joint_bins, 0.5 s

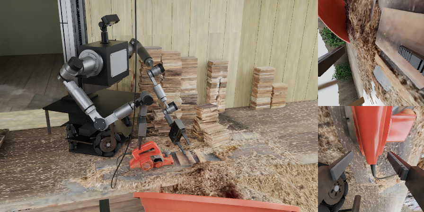R joints 133 -87 -121 -83 27 125 9, 302 -197 140, -11 -5 -99, 45 -89 -1, 60. L joints -144 -121 -39 -36 4 40 -120, 544 -22 76, 66 -58 -48, -35 32 -88, 92. Camera 942 -1615 951, -32 88 -34, 94 34 0

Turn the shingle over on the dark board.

128 128 128 128 128 128 128 165 130 129 128 131 128 127 130 255
